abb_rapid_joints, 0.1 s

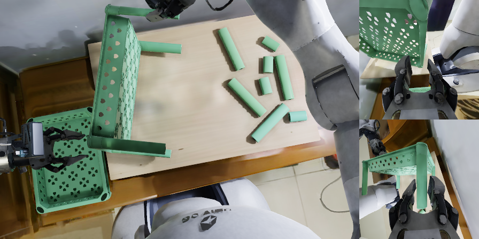R joints -20 -77 40 -50 -2 -35 82, 544 17 484, -3 74 -67, 90 -27 -34, 30. L joints 72 -22 -40 -86 93 -57 62, 301 232 393, -6 -97 -24, -100 7 0, 39. Camera 201 27 1153, 15 -3 -99, -20 -98 0
T_ROB_R: MoveAbsJ [-20.4,-76.9,39.6,-50.5,-2.4,-35.3,82.3], vmax, fine, tool0;
T_ROB_R: g_MoveTo 30.1;
T_ROB_L: MoveAbsJ [71.5,-22.3,-39.8,-85.9,92.7,-57.2,62.0], vmax, fine, tool0;
T_ROB_L: g_MoveTo 39.3;

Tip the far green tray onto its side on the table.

T_ROB_R: MoveAbsJ [-20.4,-76.8,39.6,-50.6,-2.4,-35.2,82.2], vmax, fine, tool0;
T_ROB_R: g_MoveTo 0.0;
T_ROB_L: MoveAbsJ [72.0,-23.5,-39.7,-86.2,91.6,-56.9,60.6], vmax, fine, tool0;
T_ROB_L: g_MoveTo 44.1;
